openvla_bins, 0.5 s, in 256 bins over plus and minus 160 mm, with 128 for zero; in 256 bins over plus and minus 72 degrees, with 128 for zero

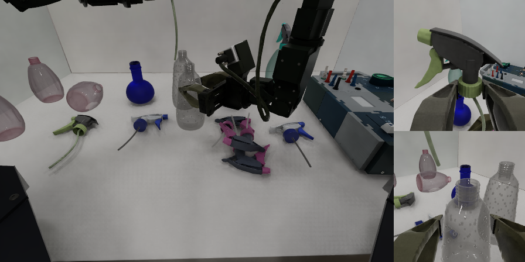R -11 -106 466, -76 -29 58, 64 -47 60, 55. L -49 -251 347, 83 -33 45, 56 50 -66, 26. Camera 310, -1 -80 -60

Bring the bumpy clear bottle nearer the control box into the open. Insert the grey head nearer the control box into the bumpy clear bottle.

128 128 128 128 128 128 54 139 123 135 128 127 128 0
